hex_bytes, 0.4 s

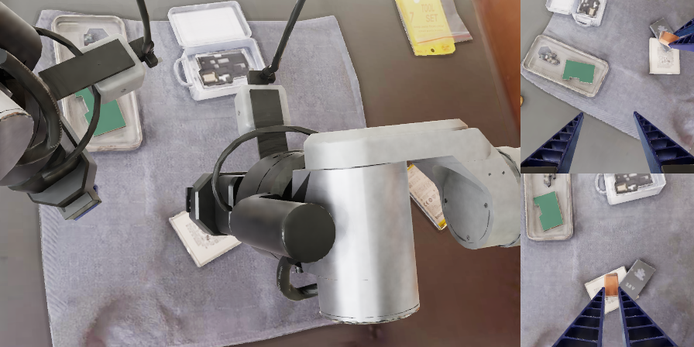R 188 646 248, -8 90 42, 99 0 17, 18. L 29 626 266, 40 87 30, 61 0 -80, 70. Camera 711, 30 87 38, 94 -33 0

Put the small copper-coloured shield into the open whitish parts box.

A5789996885A7FE744FFF800800800800800800523
